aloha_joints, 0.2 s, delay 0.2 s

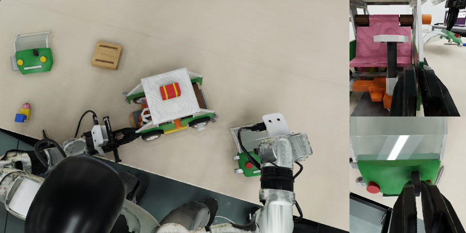R joints -74 -73 62 16 26 70 67, 292 -289 86, 8 7 -99, 54 -84 -2, 8. L joints -10 55 -55 -3 -37 -44 -7, 230 44 77, 59 -80 11, -80 -60 0, 6. Camera 55 -128 928, 28 11 -95, 36 -93 0
[-0.175, 0.962, -0.955, -0.052, -0.643, -0.768, -0.124, 0.07, -1.292, -1.282, 1.077, 0.280, 0.460, 1.228, 1.168, 0.10]

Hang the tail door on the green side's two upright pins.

[-0.175, 0.962, -0.955, -0.052, -0.643, -0.768, -0.124, 0.00, -1.303, -1.287, 1.078, 0.281, 0.450, 1.233, 1.170, 0.00]
